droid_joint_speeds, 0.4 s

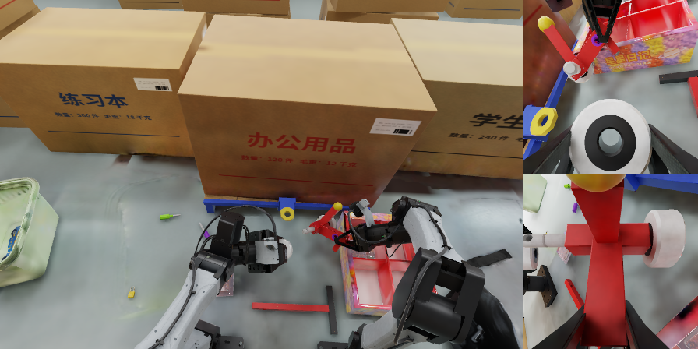R joints -20 97 68 -74 -50 -55, 280 -168 144, 13 77 -63, 52 -59 -62, 28. L joints -15 59 33 -17 46 58, 229 12 165, 30 -83 -48, -93 -13 -36, 60. Camera -57 55 863, 62 2 -79, 5 -100 1

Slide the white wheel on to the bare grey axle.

[0.00, 0.00, 0.00, 0.00, 0.00, 0.00, 1.00, -0.05, 0.32, 0.04, 0.58, 0.31, 0.18, 0.80]
